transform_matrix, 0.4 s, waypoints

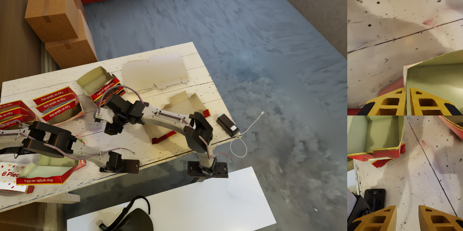R 129 260 210, -11 72 -68, 99 3 -14, 20. L 59 574 131, 33 -17 -93, 5 -98 20, 2. Camera -195 -41 989, 46 0 -89, 3 -100 2
right matrix: 0.080 0.990 -0.112 0.129 0.693 0.025 0.720 0.260 0.716 -0.135 -0.685 0.210; gripper: 0.020
left matrix: 0.942 0.052 0.333 0.059 0.116 -0.978 -0.174 0.574 0.316 0.203 -0.927 0.131; gripper: 0.002

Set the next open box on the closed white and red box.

right matrix: 0.082 0.990 -0.117 0.128 0.693 0.028 0.720 0.262 0.716 -0.140 -0.684 0.210
left matrix: 0.944 0.033 0.327 0.060 0.097 -0.979 -0.180 0.574 0.314 0.202 -0.928 0.129; gripper: 0.000
